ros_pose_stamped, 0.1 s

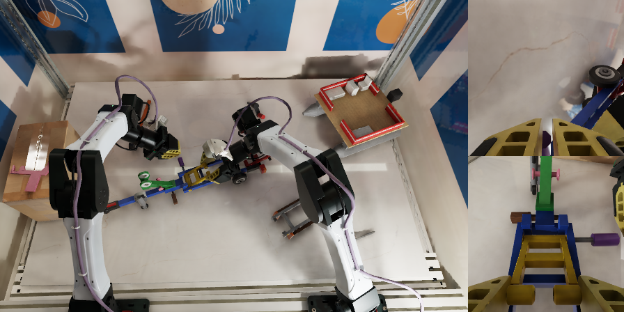R 373 59 66, -29 85 -43, 94 33 1, 47. L 447 152 50, -1 -72 -70, 21 -68 70, 6. Camera -37 -10 905, 48 -1 -88, -2 -100 0
right_pose: {position: {x: 0.3728, y: 0.0586, z: 0.0664}, orientation: {x: -0.489, y: -0.691, z: -0.311, w: 0.431}}
right_gripper: {position: 0.0470}
left_pose: {position: {x: 0.4465, y: 0.1518, z: 0.0497}, orientation: {x: 0.916, y: 0.095, z: -0.048, w: 0.387}}
left_gripper: {position: 0.0061}

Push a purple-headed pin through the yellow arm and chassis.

right_pose: {position: {x: 0.3724, y: 0.0585, z: 0.0663}, orientation: {x: -0.489, y: -0.691, z: -0.311, w: 0.432}}
right_gripper: {position: 0.0026}
left_pose: {position: {x: 0.4376, y: 0.1513, z: 0.0406}, orientation: {x: 0.909, y: 0.106, z: -0.077, w: 0.394}}
left_gripper: {position: 0.0000}
